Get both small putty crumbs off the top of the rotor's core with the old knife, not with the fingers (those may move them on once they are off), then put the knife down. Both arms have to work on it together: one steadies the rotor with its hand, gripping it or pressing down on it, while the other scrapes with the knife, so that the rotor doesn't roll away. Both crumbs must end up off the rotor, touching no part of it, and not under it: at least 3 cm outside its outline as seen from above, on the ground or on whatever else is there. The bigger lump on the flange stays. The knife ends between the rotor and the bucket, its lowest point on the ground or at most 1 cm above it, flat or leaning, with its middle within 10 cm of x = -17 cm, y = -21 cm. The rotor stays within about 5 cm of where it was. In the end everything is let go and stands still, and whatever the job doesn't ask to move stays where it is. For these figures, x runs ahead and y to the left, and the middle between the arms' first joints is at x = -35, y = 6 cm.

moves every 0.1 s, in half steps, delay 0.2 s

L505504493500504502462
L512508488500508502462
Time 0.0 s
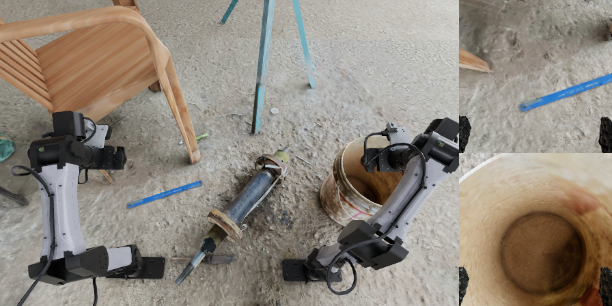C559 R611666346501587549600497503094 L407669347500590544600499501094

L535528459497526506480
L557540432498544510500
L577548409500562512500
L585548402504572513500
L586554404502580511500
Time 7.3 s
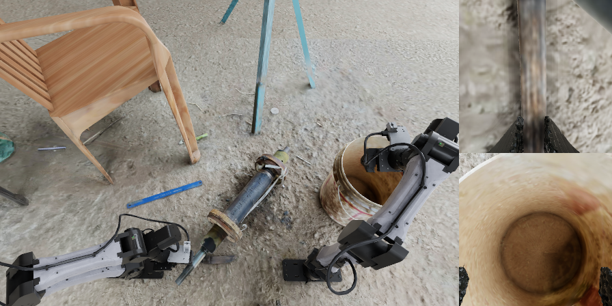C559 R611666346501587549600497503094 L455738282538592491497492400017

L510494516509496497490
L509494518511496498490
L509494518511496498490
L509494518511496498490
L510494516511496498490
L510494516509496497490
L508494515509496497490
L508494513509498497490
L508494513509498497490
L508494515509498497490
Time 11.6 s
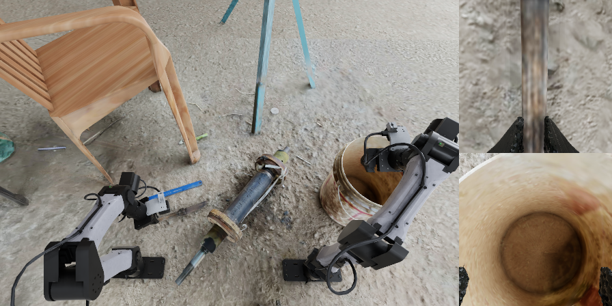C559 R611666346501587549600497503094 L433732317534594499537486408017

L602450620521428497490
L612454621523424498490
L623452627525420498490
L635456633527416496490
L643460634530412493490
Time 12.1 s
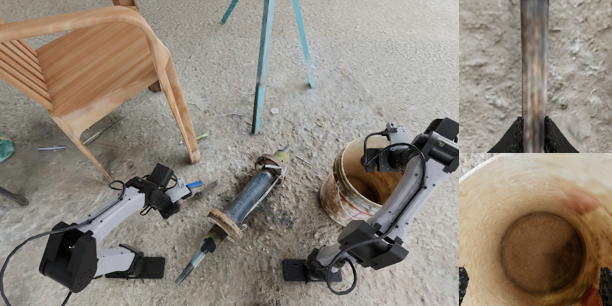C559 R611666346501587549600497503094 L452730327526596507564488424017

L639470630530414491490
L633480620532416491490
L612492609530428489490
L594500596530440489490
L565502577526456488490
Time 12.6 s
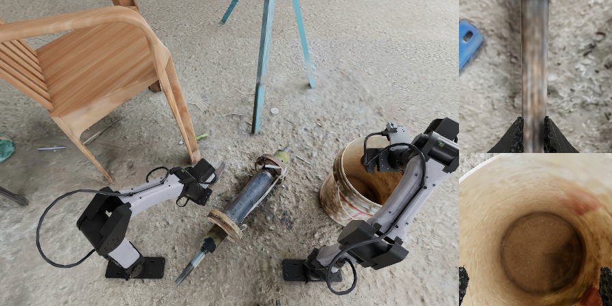C559 R611666346501587549600497503094 L476733340513597518590496456017

L548502564524468488490
L536494554522478489490
L531488549520486489490
L527486547520490491490
L525484545519492493490
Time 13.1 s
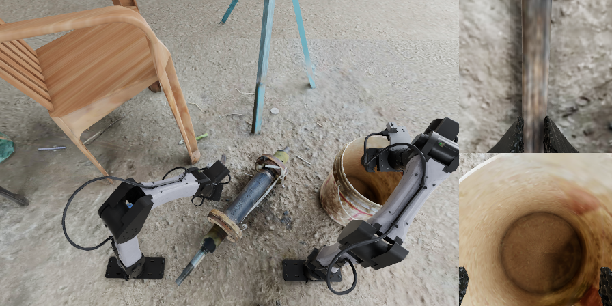C559 R611666346501587549600497503094 L484738346510596525597496475016

L526482543519494493490
L524482542517494493490
L524482542517494493490
L524482540517494495490
L524482540517494495490
L524482540517494495490
L524482542517494495490
L524482542517494495490
L522482538517496493490
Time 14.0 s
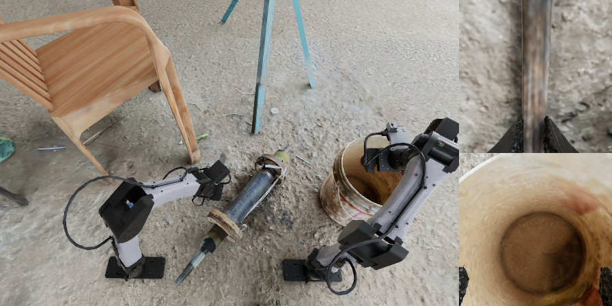C559 R611666346501587549600497503094 L484738346510596526597496477016

L523480534515498492490
L523480534515498492490
L523480532515498492490
L523480532515498492490
L523478532515498492490
L521480532515498492490
L521478532515498492490
L521478532515498492490
L521480532513498492490
L521480532513498492490
L521480532513498492490
L500500500500500500490
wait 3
L500500500500500500530
L500500500500500500530
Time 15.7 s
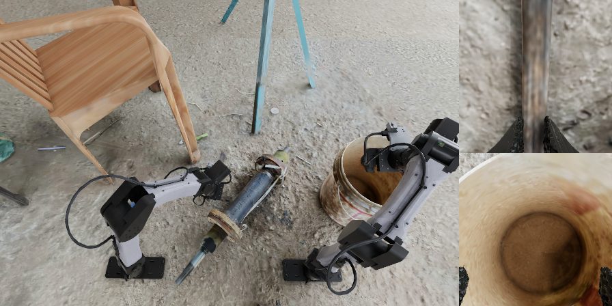C559 R611666346501587549600497503094 L484738347509596527597497478016

L500500500500500500524
hold
hold
hold
R489496502502500500462 L502488502
R481490505502500498462 L502478502
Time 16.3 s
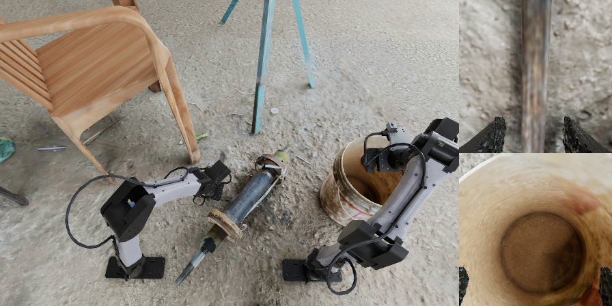C559 R611666346501587549600497503094 L484738347509596527597497478044

R437478514507502497480 L502430500500500498540
R395466524513504496500 L504382503503500496540
R354464525513504496500 L513332482506496485531
R342466523511508496500 L515302454510492475512
R345490522504512499500 L511310409511492467507
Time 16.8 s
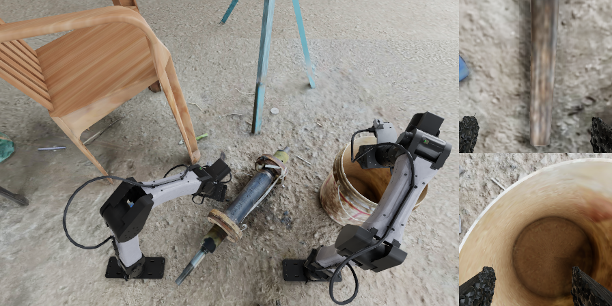C559 R599665349499587549600497507056 L483733346506597525598499478085

R351512521498518500500 L510334376508492465500
R359534520492522501500 L502374350507500469500
R363542523490526500500 L491410339506508473500
R368558527486528500500 L478458334514524490500
R367572531484530497500 L472482344524534500500
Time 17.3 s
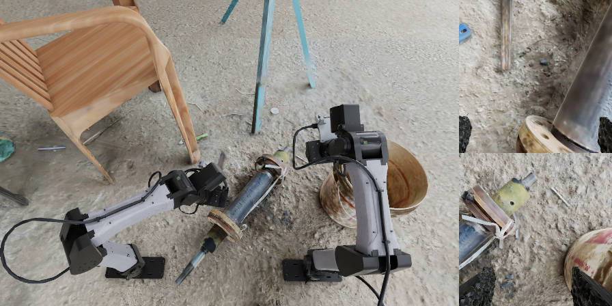C559 R561666352496588547599497515056 L486701326526591532595481476093

R366576529486532496500 L474518372535542512500
R362572527490532496500 L476542399540546517500
R362570528494534499500 L486566451538534514500
R359568530498536502500 L502574486534524505500
R362574528500536502500 L524560516524510492500
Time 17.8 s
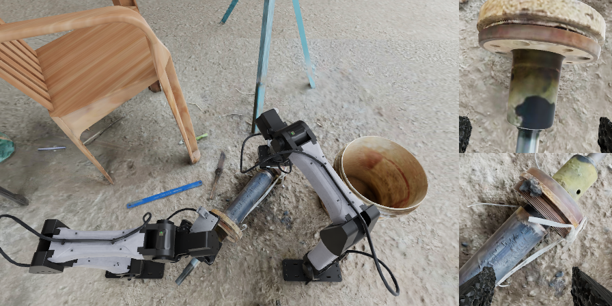C559 R529684354502595531600496509056 L482705292530590532582493443093

R362580527500536502500 L541546523519506485500
R364590525501536504500 L549530524513504482500
R368598525503534505500 L549524524511504482500
R390608519504532503500 L543512525509502481500
R408614516504528503500 L537508524507500483500
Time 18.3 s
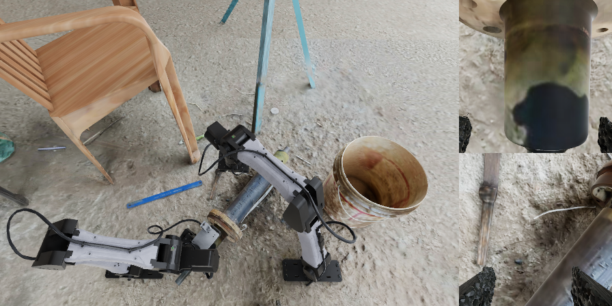C559 R499703358505597524600496494056 L480722291527589538578503437093

R439602517508522503500 L533498520506500485500
R456590523511516506500 L530492515506502487500
R479578517510512504500 L524490512506502489460
R494576511506508499500 L520488511506502489460
R499570506505504497500 L517490511506502491460
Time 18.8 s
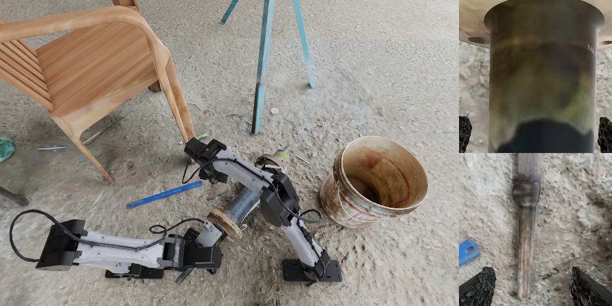C559 R484723359505597523598499482056 L483725293530587539578501437084

R499564506503502494500 L512488514507500493460
R499554506503502494500 L512488514507500493460
R501550504503502494500 L512488514507500493460
R506546499503502494500 L512488514507500493490
R506542499501502492500 L512488514507500493490
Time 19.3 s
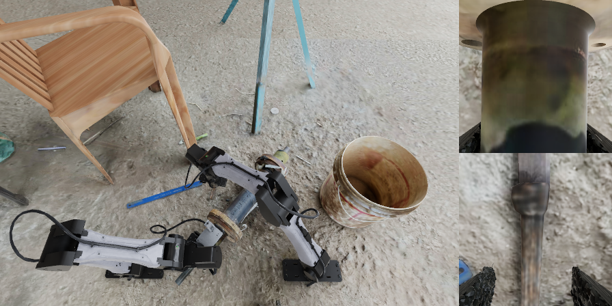C559 R483733360504597525598501480056 L484725293531587538578500437058

R504536499501502492500 L512488514507500493490
R504534501501502494500 L512490512507500493490
R506536499501502492500 L512490512507500493490
R509540497501500492500 L512490512507500493490
R509536495499500492500 L512490514507500493490
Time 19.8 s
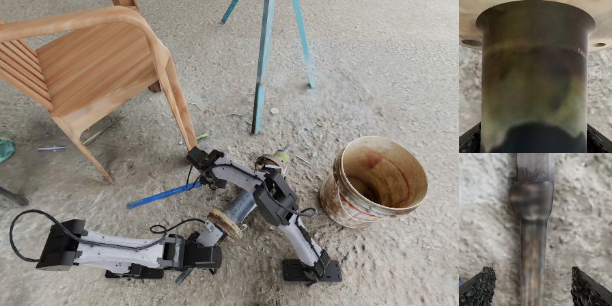C559 R483737361504597525598502479056 L484725293531587538578500437058

R509532495499500492500 L512490512507500493490
R509520495499500492500 L512490512507500493490
R509512495499500492500 L512490512507500493490
R511512494500500490500 L512488512507500493490
R511512494500500490500 L512488512507500493490
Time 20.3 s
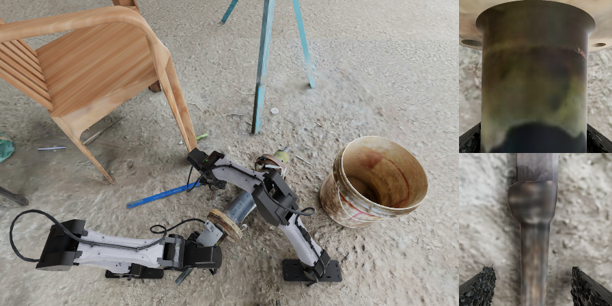C559 R483739361503597526598502479056 L484725293531587538578500437058

R511512494500500490500 L512490512507500493490
R511512496500500490500 L512490512507500493490
R509512495500500490500 L512488512507500493490
R509512497499500492500 L512490512507500493490
R509512497499502492500 L512488512507500493490
R509512497499502492500 L512490514507500493490
R509512497499502492500 L512490512507500493490
R509512497499500492500 L512490512507500493490
R509512497499500492500 L512490512507500493490
R509512495499500494500 L512490512507500493490
R509510495499500494500 L512490512507500493490
R509510495499500494500 L512490512507500493490
R509512495499500494500 L512490512507500493490
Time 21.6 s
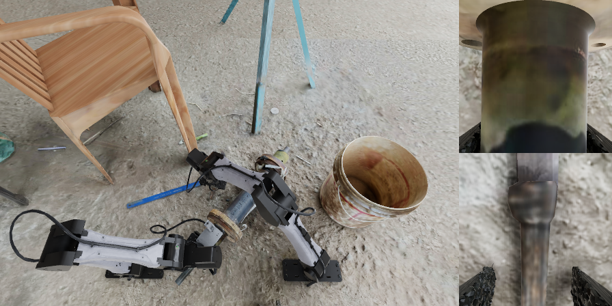C559 R483739361504596526598502479056 L484725293531587538578500437058

R509512495499500494460 L512490512507500493490
R509512495499500494460 L512490512507500493490
R509510495499500494464 L512490512507500493490
R507510495499500494482 L512490512507500493490
R507510495499500494483 L512490512507500493490
R507510495499500494483 L512490512507500493490
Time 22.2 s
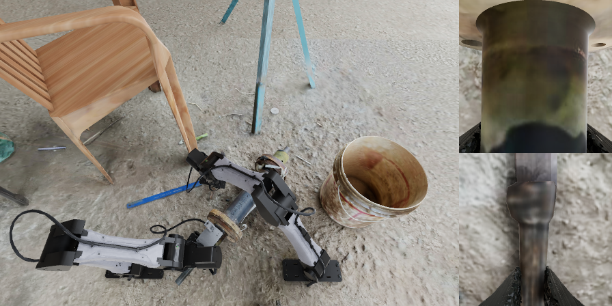C559 R483739361504596526598502479017 L484725293531587538578500437058

R507510497499500494490 L512490512507500493490
R502502498498500498490 L512490512507500493490
R500494500500500500490 L512488512507500493490
R498482502 L512490512507500493490
R498470502 L512490512507500493490
R495444503 L512490512507500493490
R495422503 L512488512507500493490
R507390493500498502490 L512488512507500493490
R521372481 L512488512507500493490
R543350458495492503490 L512490512507500493490
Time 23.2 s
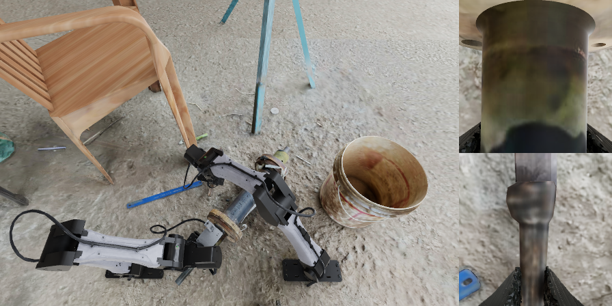C559 R481732363503596527598503479017 L484725293531587538578500437058

R552318443498488512490 L512490512507500493490
R570308418502482525490 L512490512507500493490
R585320398503476533490 L512490512507500493490
R598364382500474538490 L512490512507500493490
R585398384502474549490 L512490512507500493490
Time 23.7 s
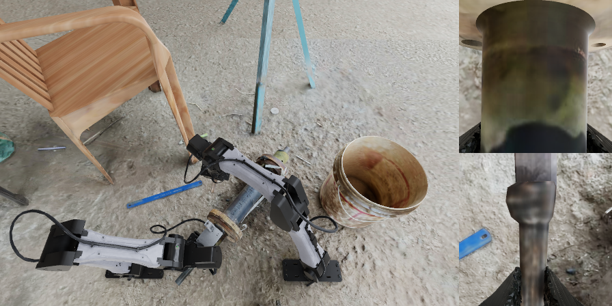C559 R488709355498596527598507484017 L484725293531587538578500437058

R570432390502482561490 L512490512507500493490
R552442401506490574490 L512490512507500493490
R529458420507500582490 L512490512507500493490
R513468433506508586490 L512490512507500493490
R500494462505508572490 L512490512507500493490
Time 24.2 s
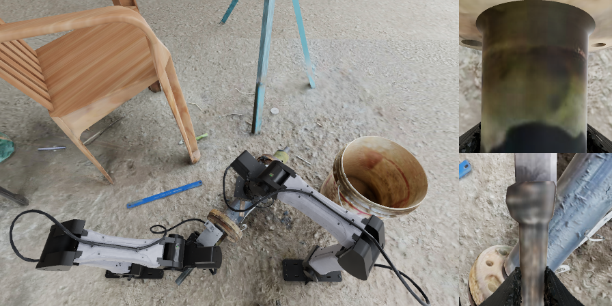C559 R510696328473594523595529491017 L484725293531587538578500437058

R492512485505506559490 L512490512507500493490
R483510505507502544490 L512490512507500493490
R481502515511498534490 L512490512507500493490
R475478518516496529490 L512488514507500493490
R474466520516496527490 L512488512507500493490
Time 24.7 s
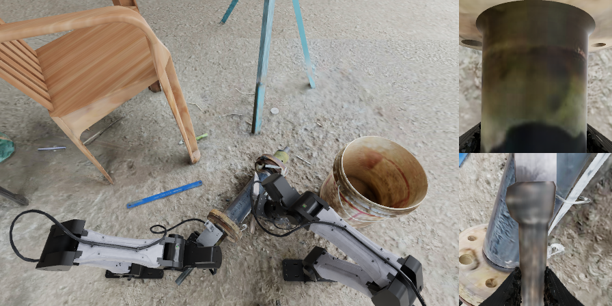C559 R518705319453586522584551482017 L484725293531587538578500437058

R475462516516494525490 L512488512507500493490
R480462513515494523490 L512488512507500493490
R482464511513494520490 L512490512507500493490
R482464509513494520490 L512490512507500493490
R482464509513494520490 L512490512507500493490
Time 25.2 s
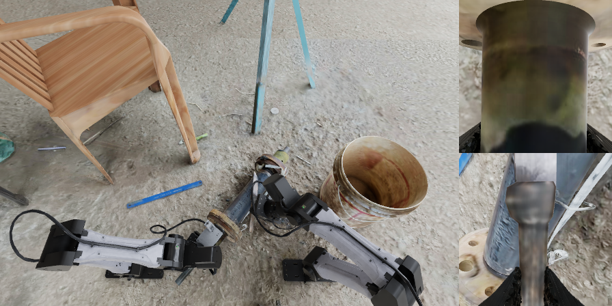C559 R517707320450584523582554482017 L484725293531587538578500437058

R482464509513494520490 L512490512507500493490
R482464509513494518490 L512490512507500493490
R482464509515494519490 L512490512507500493490
R482464509515494519490 L512488512507500493490
R482464509515494519490 L512490512507500493490
R482464509513494518490 L512490512507500493490
R482464509513494518490 L512490514507500493490
R484468510512494516490 L512490512507500493490
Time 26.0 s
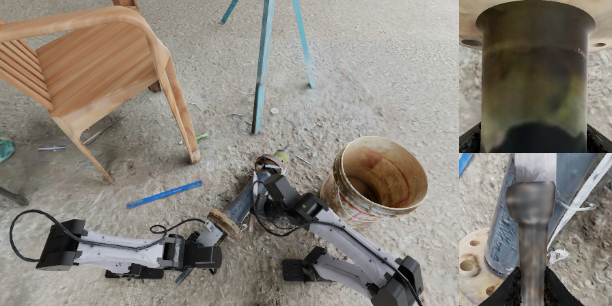C559 R517706320449583523582555482017 L484725293531587538578500437058

R487474508510496514490 L512490512507500493490
R487474508510496514490 L512488512507500493490
R487474508510496514490 L512490512507500493490
R487474508510496514490 L512490512507500493490
R487476508510496514490 L512490512507500493490
R489476508510496514490 L512488512507500493490
R489478506508496511490 L512490512507500493490
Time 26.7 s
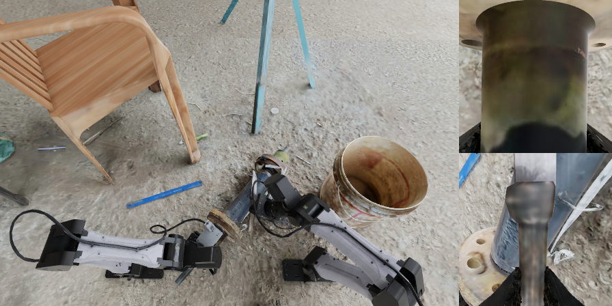C559 R516705320447581524580557483017 L484725293531587538578500437058

R491484507507496509490 L512488512507500493490
R491486505507496507490 L512490512507500493490
R493486505507498507490 L512490512507500493490
R493486505507498507490 L512490512507500493490
R493486505507498507490 L512490512507500493490
R493486505507498507490 L512490512507500493490
R493486505507498507490 L512488512507500493490
R493486505505498507490 L512490512507500493490
R493488505505498507490 L512490512507500493490
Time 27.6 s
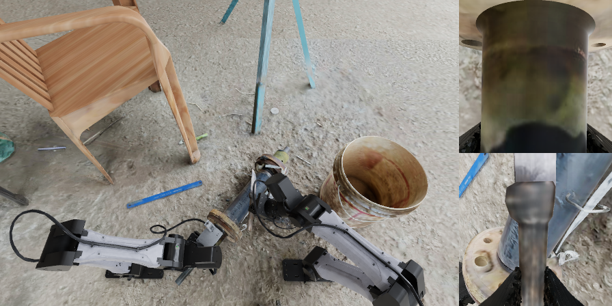C559 R516704321445580525579559485017 L484725293531587538578500437058

R493492503503498505490 L512490512507500493490
R495492503 L512490512507500493490
R496494501 L512488512507500493490
R496494501 L512490512507500493490
R496494501 L512490512507500493490
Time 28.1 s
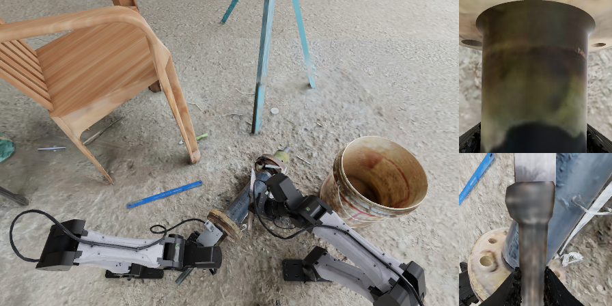C559 R515703321444578527578561486017 L484725293531587538578500437058

R498494502 L512490512507500493490
R498494502 L512490512507500493490
R496494501 L512490512507500493490
R498494502 L512490512507500493490
R498494502 L512490512507500493490
R496494501 L512490512507500493490
R499506508506496503490 L512490512507500493490
R500518514508496501490 L512490512507500493490
R501530516506496503490 L512488512507500493490
R501530516504494503490 L512488512507500493490
R500522514501494504490 L512490512507500493490
R496518510499492504490 L512490512507500493490
R497516506499490504490 L512490512507500493490
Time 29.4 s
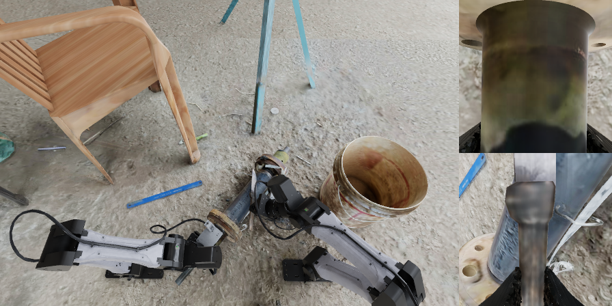C559 R517708322444578527578561487017 L484725293531587538578500437058

R497516504497490504490 L512490512507500493490
R502514502495492503490 L512490512507500493490
R506512499494494501490 L512490512507500493490
R511512498494494499490 L512490512507500493490
R515514496494494499490 L512490512507500493490
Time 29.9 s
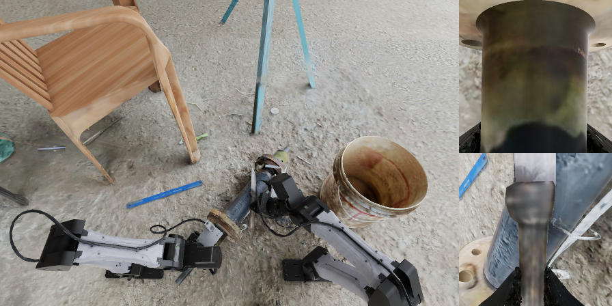C559 R517709324441576526577563490017 L484725293531587538578500437058

R517514495494494499490 L512490512507500493490
R519516493494494499490 L512490512507500493490
R520518489496494497490 L512490512507500493490
R521520485499496496490 L512490512507500493490
R523524485501498496490 L512488512507500493490
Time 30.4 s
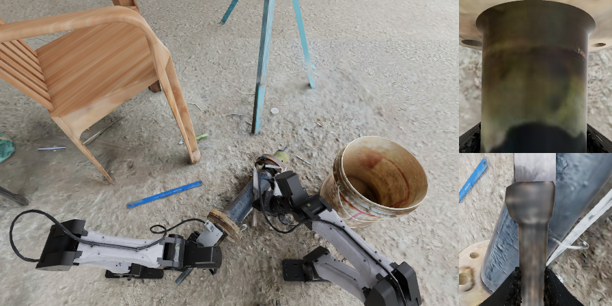C559 R520710326440575527577564492017 L484725293531587538578500437058

R525526486503500496490 L512490512507500493490
R524528490503500496490 L512490512507500493490
R524530490501502494490 L512490512507500493490
R522508489503504494490 L512490512507500493490
R522486487503510494490 L512490512507500493490
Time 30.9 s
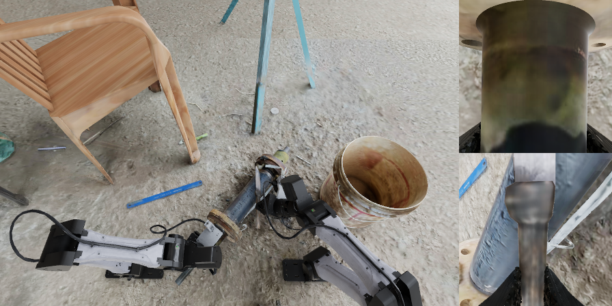C559 R523711325439573530576565498017 L484725293531587538578500437058

R510484475508510491490 L512490514507500493490
R494490463510510489490 L512490512507500493490
R477506452510510487490 L512490512507500493490
R477524454509514483490 L512488512507500493490
R477532466513522484490 L512490512507500493490
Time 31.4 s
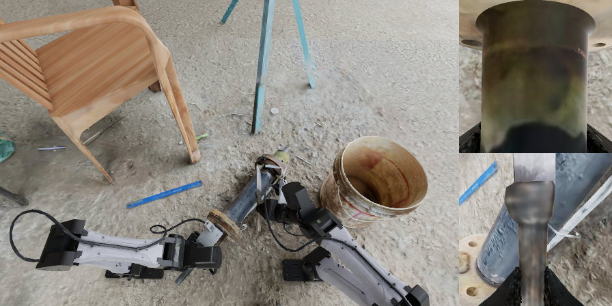C559 R522708320439570537577564505017 L484725293531587538578500437058

R475528482518526487490 L512490512507500493490
R480516499521528493490 L512490512507500493490
R484506514521528497490 L512490512507500493490
R491508531514524500490 L512490512507500493490
R494516539506518501490 L512488512507500493490
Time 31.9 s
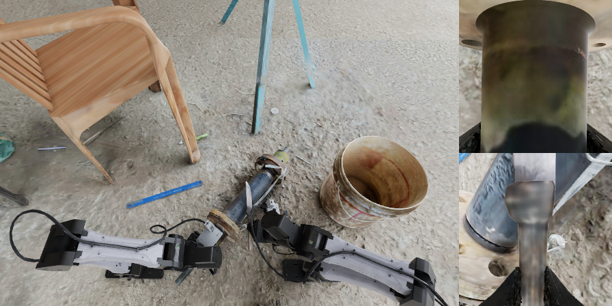C559 R514714308445573540582556511017 L484725293531587538578500437058

R496518536500512502490 L512490512507500493490
R495516530498506502490 L512488512507500493490
R493514517 L512488512507500493490
R496520510496496499490 L512490514507500493490
R501520506496496499490 L512490512507500493490
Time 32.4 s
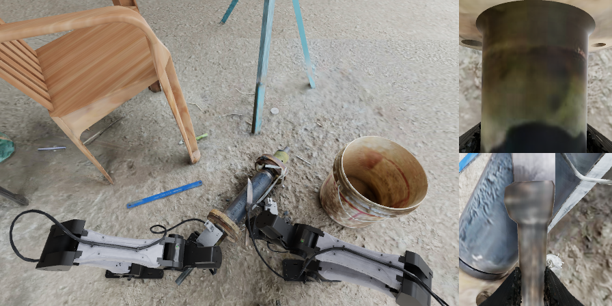C559 R513717313449573546583555506017 L484725293531587538578500437058

R507518505 L512490512507500493490
R514520502 L512490512507500493490
R517526505497498495490 L512490512507500493490
R522530503497500493490 L512490512507500493490
R526532504495500491490 L512490512507500493490
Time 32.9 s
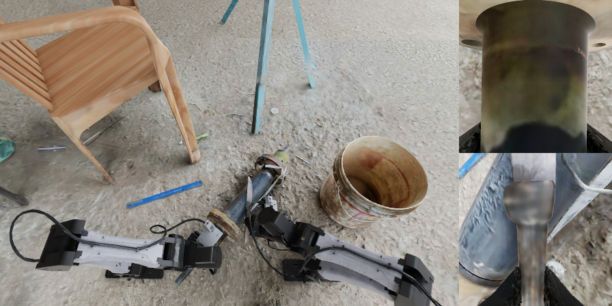C559 R513717314446571544581558507017 L484725293531587538578500437058

R530536505498504489490 L512490512507500493490
R532538505500506488490 L512490512507500493490
R533542507500508488490 L512490512507500493490
R537546508500510486490 L512490512507500493490
R541548511501512484490 L512490512507500493490
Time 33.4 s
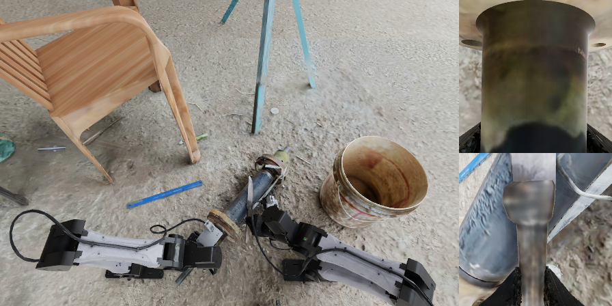C559 R514718315443569544580560510017 L484725293531587538578500437058

R541546511501512484490 L512490512507500493490
R545536509505514485490 L512490512507500493490
R550530506507518483490 L512490512507500493490
R552518492501520480490 L512490512507500493490
R545498475495520481490 L512490512507500493490
